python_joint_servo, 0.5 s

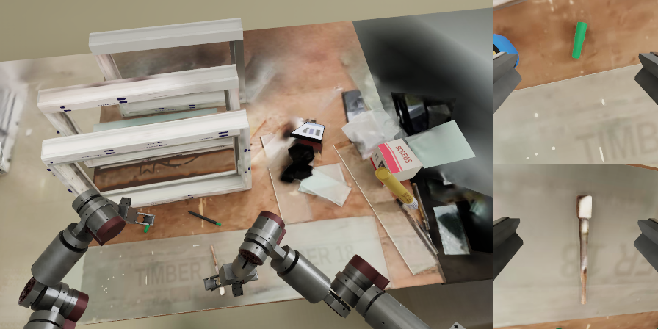R joints 160 -107 -110 -56 27 110 -134, 315 21 70, 4 23 -97, -14 97 22, 81. L joints 21 80 -51 -70 -41 108 -39, 530 287 117, 23 -4 -97, -21 -98 -1, 81. Camera 68 -41 1226, 49 -3 -87, -11 -99 -2
right.servo_j([2.790, -1.876, -1.926, -0.974, 0.467, 1.919, -2.335])
right.gripper.move(0.081)
left.servo_j([0.368, 1.391, -0.884, -1.227, -0.724, 1.884, -0.688])
left.gripper.move(0.081)

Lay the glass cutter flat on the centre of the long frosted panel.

right.servo_j([2.799, -1.779, -1.832, -1.290, 0.536, 2.236, -2.293])
right.gripper.move(0.083)
left.gripper.move(0.082)
